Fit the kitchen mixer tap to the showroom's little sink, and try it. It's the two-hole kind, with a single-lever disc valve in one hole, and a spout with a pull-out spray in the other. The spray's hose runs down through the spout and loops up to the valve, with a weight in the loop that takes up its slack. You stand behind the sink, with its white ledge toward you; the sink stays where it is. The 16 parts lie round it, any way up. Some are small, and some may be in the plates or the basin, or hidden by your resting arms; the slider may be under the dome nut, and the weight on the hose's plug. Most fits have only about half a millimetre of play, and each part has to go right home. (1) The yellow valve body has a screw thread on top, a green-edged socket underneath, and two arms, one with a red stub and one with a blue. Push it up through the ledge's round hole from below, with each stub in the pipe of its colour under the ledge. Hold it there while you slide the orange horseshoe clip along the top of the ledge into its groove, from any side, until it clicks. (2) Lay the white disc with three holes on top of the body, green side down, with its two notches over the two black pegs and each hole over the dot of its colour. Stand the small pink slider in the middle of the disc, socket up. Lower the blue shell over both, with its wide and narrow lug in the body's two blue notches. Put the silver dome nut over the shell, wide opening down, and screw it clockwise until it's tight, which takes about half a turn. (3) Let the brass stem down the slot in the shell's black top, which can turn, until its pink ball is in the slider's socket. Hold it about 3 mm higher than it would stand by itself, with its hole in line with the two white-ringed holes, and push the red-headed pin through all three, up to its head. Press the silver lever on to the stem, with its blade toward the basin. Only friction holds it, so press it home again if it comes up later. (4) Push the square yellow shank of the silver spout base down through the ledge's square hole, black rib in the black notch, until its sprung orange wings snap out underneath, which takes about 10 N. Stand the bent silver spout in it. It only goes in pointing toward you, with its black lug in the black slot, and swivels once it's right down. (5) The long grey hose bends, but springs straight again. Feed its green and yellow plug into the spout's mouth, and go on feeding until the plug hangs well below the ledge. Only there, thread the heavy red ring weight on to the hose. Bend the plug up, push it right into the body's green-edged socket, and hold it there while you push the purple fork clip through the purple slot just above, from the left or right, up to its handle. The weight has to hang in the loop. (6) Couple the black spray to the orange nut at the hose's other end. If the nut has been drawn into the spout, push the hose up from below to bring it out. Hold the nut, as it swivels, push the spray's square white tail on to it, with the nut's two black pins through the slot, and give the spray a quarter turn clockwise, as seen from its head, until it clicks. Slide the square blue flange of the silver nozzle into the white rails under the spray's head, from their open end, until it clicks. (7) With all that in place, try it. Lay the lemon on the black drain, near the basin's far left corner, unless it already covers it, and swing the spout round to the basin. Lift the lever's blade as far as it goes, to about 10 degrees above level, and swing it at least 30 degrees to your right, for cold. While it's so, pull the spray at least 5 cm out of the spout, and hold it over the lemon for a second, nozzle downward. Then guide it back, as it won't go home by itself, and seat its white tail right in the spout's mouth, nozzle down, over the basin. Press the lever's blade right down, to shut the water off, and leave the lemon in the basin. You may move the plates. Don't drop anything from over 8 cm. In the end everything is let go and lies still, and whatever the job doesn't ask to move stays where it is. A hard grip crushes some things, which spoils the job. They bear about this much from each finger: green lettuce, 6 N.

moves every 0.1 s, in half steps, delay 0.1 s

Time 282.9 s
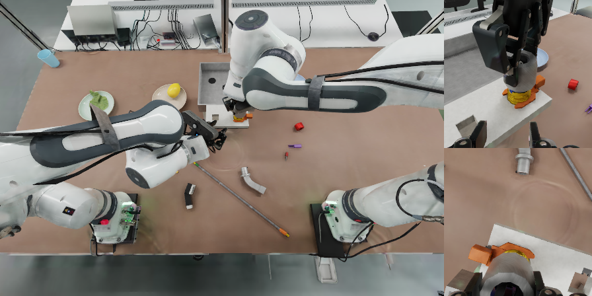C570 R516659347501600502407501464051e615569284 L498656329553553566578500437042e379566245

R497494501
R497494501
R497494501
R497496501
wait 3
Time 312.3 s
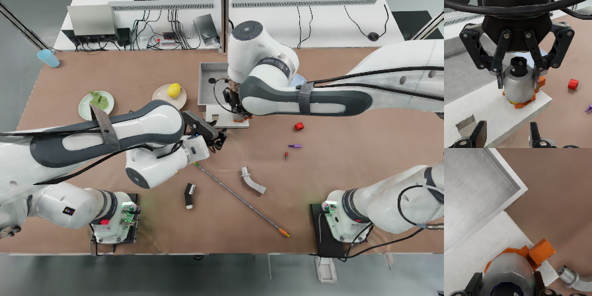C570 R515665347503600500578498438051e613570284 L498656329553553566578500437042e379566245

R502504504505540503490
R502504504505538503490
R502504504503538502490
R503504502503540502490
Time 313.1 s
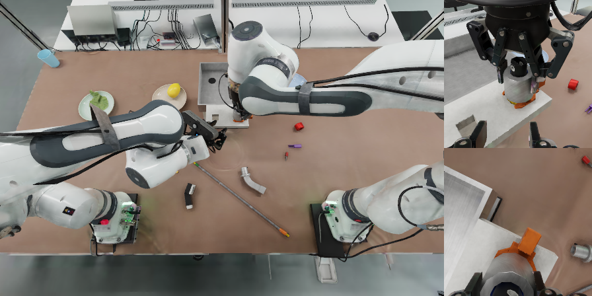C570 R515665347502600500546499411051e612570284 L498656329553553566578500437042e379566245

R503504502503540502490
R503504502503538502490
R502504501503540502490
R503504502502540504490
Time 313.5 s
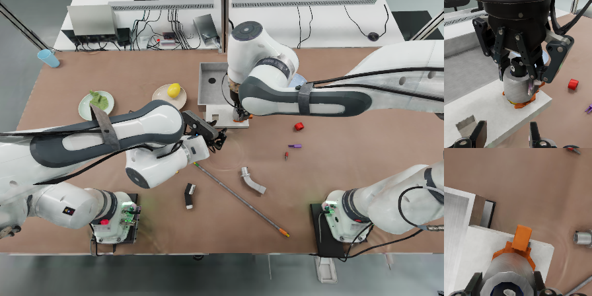C570 R515665347502600500527499404051e612570284 L498656329553553566578500437042e379566245

R503504502502542504490
R500500500500500500490
R500500500500500500490
hold
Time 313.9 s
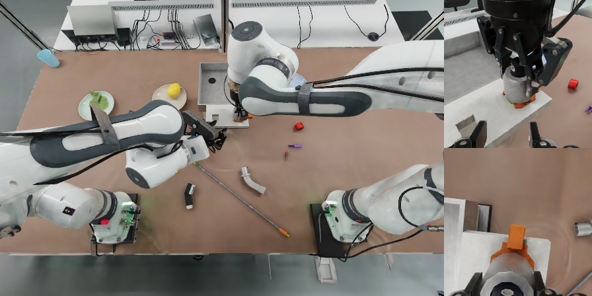C570 R515665347502600500516500401051e612570284 L498656329553553566578500437042e379566245

hold
R500500500502504501490
R500500500501508503490
R500500500501514503490
R500500500501518503490
R500500500501518503490
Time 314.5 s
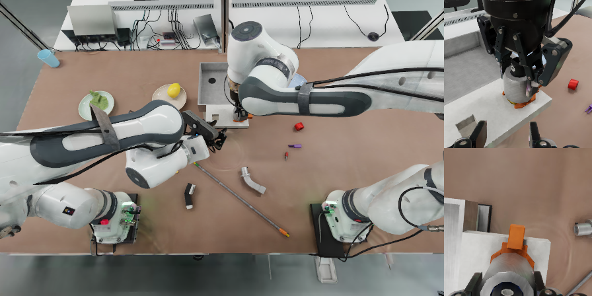C570 R515665347502600500516500401051e612570284 L498656329553553566578500437042e379566245

R500500500501514503490
R500500500501512503490
R500500500501512503490
R500498500501506503516
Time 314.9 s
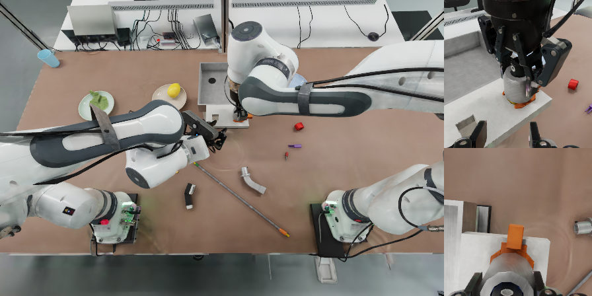C570 R515665347502600500513500401051e612570284 L498656329553553566578500437042e379566245

R500496500500502500516
R500496500500500500516
R500494500500498500512
R494492499
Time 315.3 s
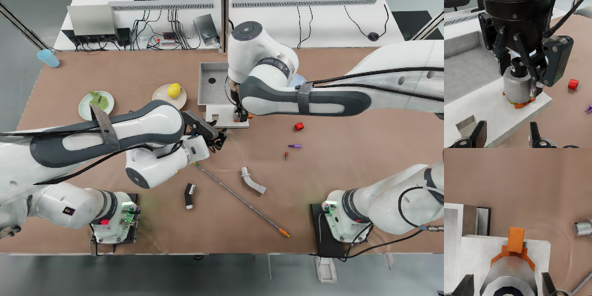C570 R516666348503600500513499401066e612570284 L498656329553553566578500437042e379566245

R490490497
R490488497
R490488497
R490488497
R490488497
R492488498
R495490497
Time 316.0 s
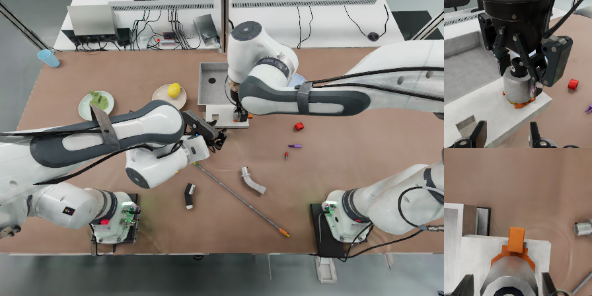C570 R516665348503600500513499401066e612570284 L498656329553553566578500437042e379566245

R498494499
hold
hold
hold
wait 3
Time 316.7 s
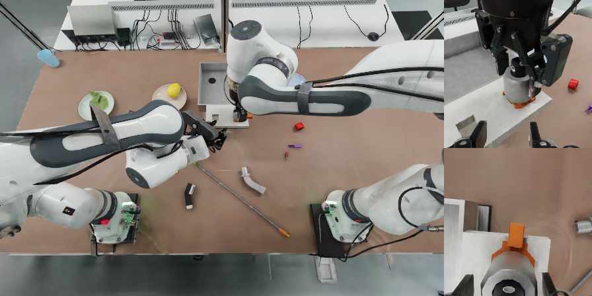C570 R515665348502600500513500401066e612570284 L498656329553553566578500437042e379566245

hold
hold
hold
hold
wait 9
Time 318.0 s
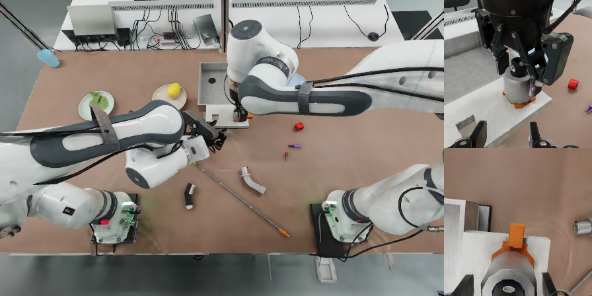C570 R515664347503600500514500401066e612570284 L498656329553553566578500437042e379566245

R503480499500500500460 L493506496495496497480
R501458498500500500460 L486514492491492495480
R503430502500494500460 L477528488483484490482
R501410505497488501469 L468536483478478487500
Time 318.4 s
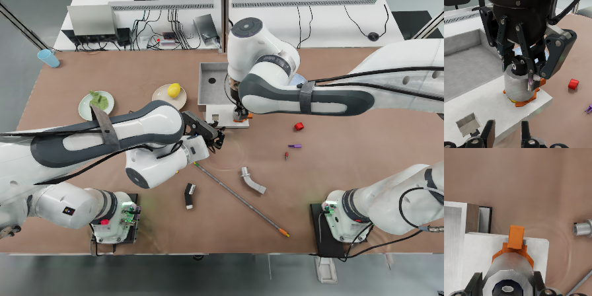C570 R516663347503600500514500401051e613570283 L498657329553554566578499438026e379566245

R504390509497486501470 L466538482476476486500
R511384516495474501470 L460542478473472484500
R520376526493460503490 L454544472470468480500
R527376533492448505490 L449548469467464480500
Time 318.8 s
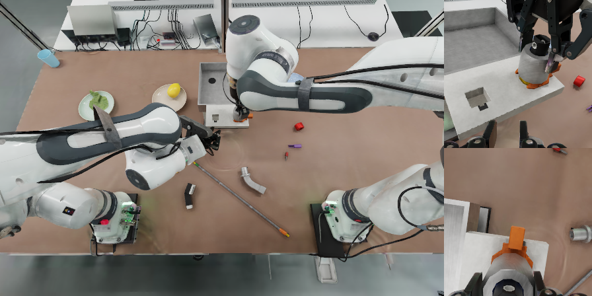C570 R516663347505600498521497402051e612570285 L493664327548559565585485450022e379566245

R500500500500500500490 L500500500500500500500
R500500500500500500490 L500500500500500500500
R492502493 L507490504
R492502493 L505494503
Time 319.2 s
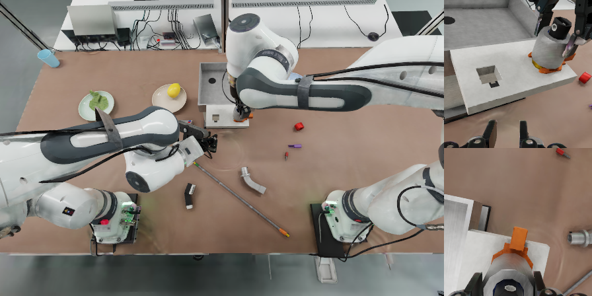C570 R516662347505600497526495403051e611571285 L490669325546563563588480457022e379566245

R492502493 L503494502
R492502493500508500490 L503494502
R492502493500512500490 L503494502
R492500493500516500490 L503494502
R492500493500518500490 L503494502
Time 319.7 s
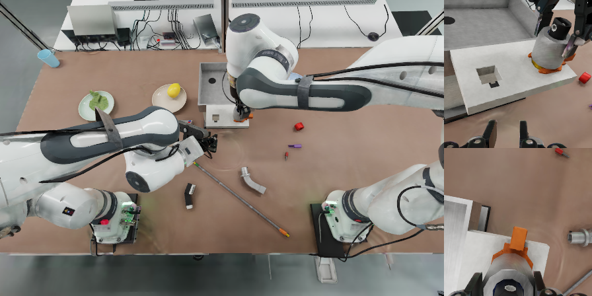C570 R516663347505600497524496403051e611571285 L490669325546563563588480457022e379566245

R492500493500516500490 L504494500
R492500493500514500490 L505496499
R494500494500512500490 L505496499
R494500494500510500490 L504498500
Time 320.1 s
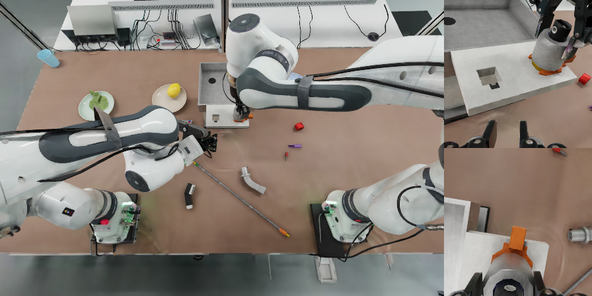C570 R516663347505600497521496402051e611571285 L490668326546562563588479457022e379566245

R494500494500510500490 L504498500
R494500494500510500490 L504498500
R494500494500510500490 L504498500
R494500494500510500490 L504498500
R494500494500510500490 L504498500
R494500494500508500490 L504498500
R494500494
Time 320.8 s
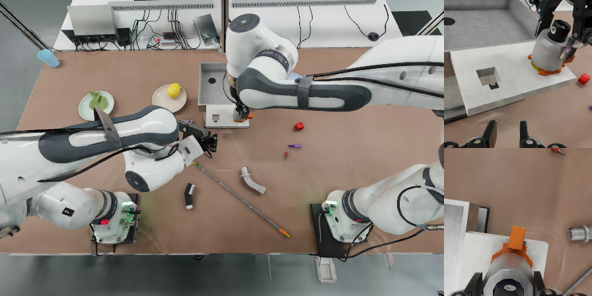C570 R516663347505600497519496402051e611571285 L490668326546562563588479457022e379566245

R494500494
R494500494
R494500494
R494500494500506500490
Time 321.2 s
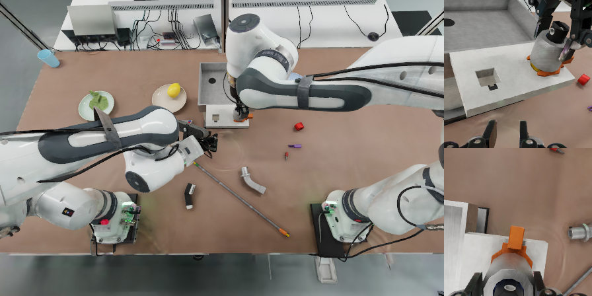C570 R516663347505600497517496402051e611571285 L490668326546562564588479457022e378566245

R494500494500508500490
R494500494500512500490
R494500494500514500490
R494500494500510500490
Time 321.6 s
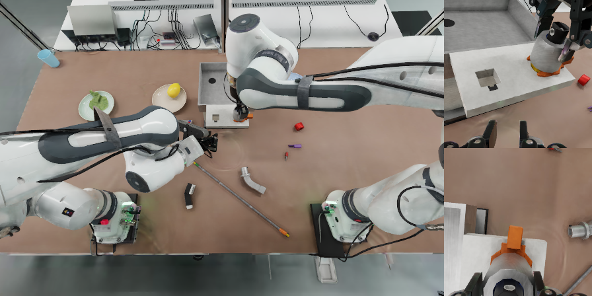C570 R516663347505600497514496401051e611571285 L491668326546562564588479457022e378566245

R494500494500508500490
R494500494
R494500494
R494500494
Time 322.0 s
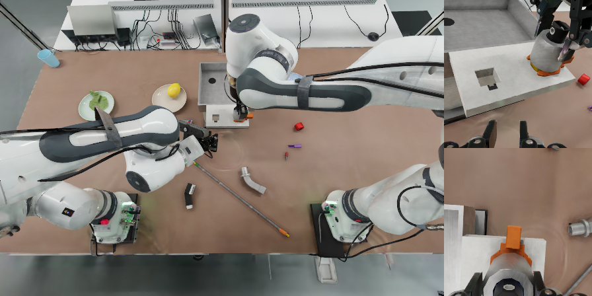C570 R516663347505600497511496401051e611571285 L491668326546562563588479457022e379566245

R494500494
R494500494
R494500494
R494500494500502500518
R494502494500504500518
R492502493500504500518
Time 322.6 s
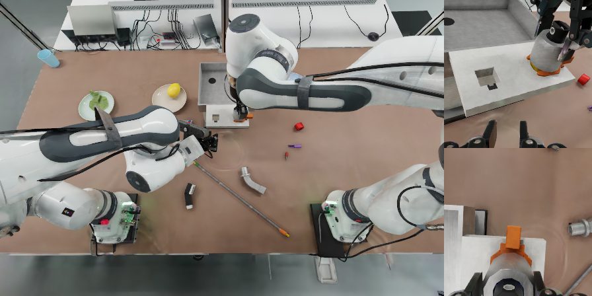C570 R516663347505600497510496401053e611571285 L491668326546562563588479457022e379566246

R494502494500502500512
hold
R502502508
R505502510
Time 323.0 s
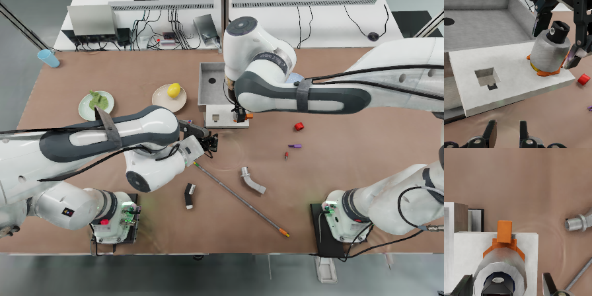C570 R515663345505600497507497400068e611571285 L491668326546562563588479457022e379566246

R505502510
R505502510
R505502510
R505502510
R505502510
R505502510
R504502509
R501500505
hold
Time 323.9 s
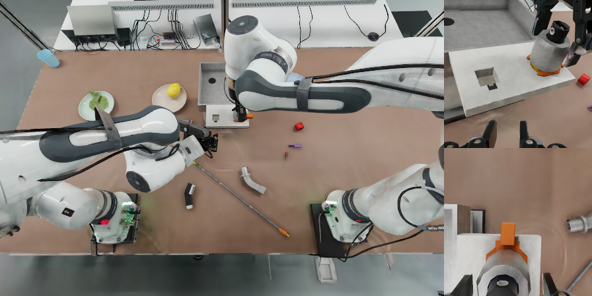C570 R515663346505600497508497400068e611571285 L491668326546562563588479457022e379566246

hold
hold
R499480502 L492498498495494497500
R499458502 L485496493491490495500
R503430507498488499500 L472500488485482491500
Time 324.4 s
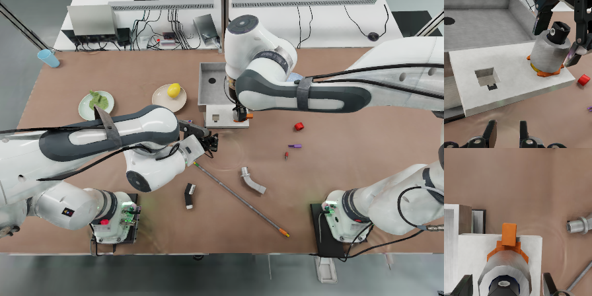C570 R516662346505600497509496400068e611571285 L491668326546563563588478459022e378566246

R507410511497480501500 L456504483479476488500
R508416510496480502500 L453504481481476489500
R512436514493472503500 L443504478481472489500
R516460516491462504500 L438506475479468485500
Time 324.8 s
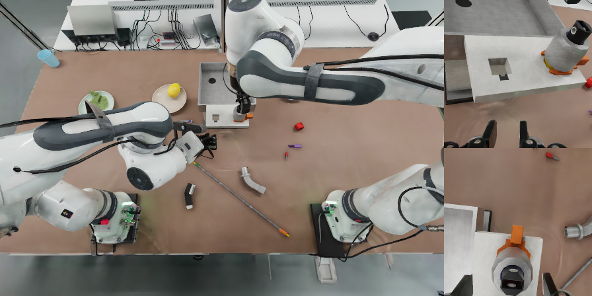C570 R517651348506600497518496402068e612570284 L488670324541568560591469473022e376566245

R517480517486454503500 L432510473478462487500
R519492519486450503500 L428516473475460487500
R517500517485450505500 L428520473476458490500
R514504515485450505500 L429524471476458490500
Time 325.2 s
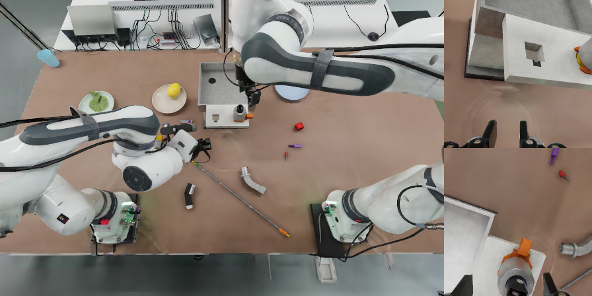C570 R521647352507600495541492409068e613570285 L481673321534575557592462496022e371566244

R513508513484450507500 L432528473476458490500
R512510512484450507500 L434530474475456492500
R512512512484448507500 L433534476475454495500
R512512512484448507500 L434538477475454495500
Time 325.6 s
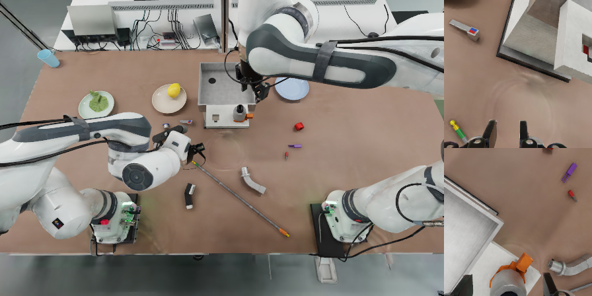C570 R526647355508599491564488424068e614570286 L472680317523584550590462522022e366566245

R513514510483450509500 L437542476477452496500
R513514510482450510500 L438546475476452497500
R514516508484450511500 L441554474477450500500
R514518508484450511500 L445560474476450502500
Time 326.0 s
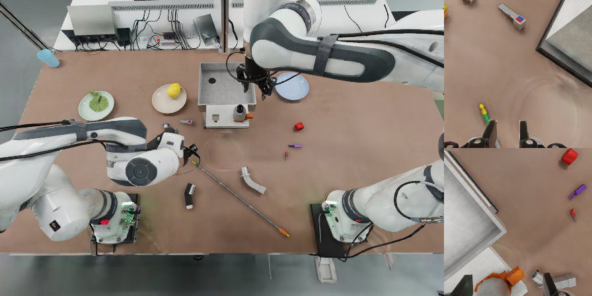C570 R529649357508599487583486446068e614571288 L463688313512590542582468547022e365566247

R515520507484450511500 L448570474475450503500
R517522503484450511500 L450578475474450505500
R518524501486450512500 L452584476474450508500
R519526500485452514500 L454586475475450511500
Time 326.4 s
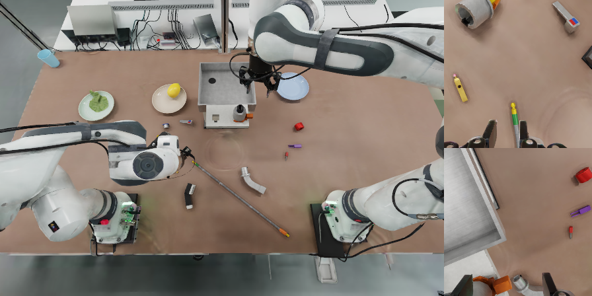C570 R533651359508598483595487472068e615571289 L454697309500595531569478569022e367565251

R512520496487466511500 L471564483481462508500
R513522494488466512500 L478558487486466508500
R513524494488462512500 L482552491489466507500
R516528493486456515500 L485548493490468505500
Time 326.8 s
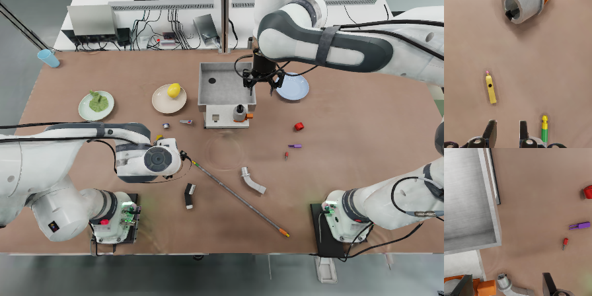C570 R536653360508598479599490494068e616571290 L447709305490598519557490582022e375564257

R520530493486454515500 L486548496491470507500
R522530495485452517500 L490542501492474505500
R522532495487452518500 L495538504495478504500
R521532492486452520500 L499530506496480502500
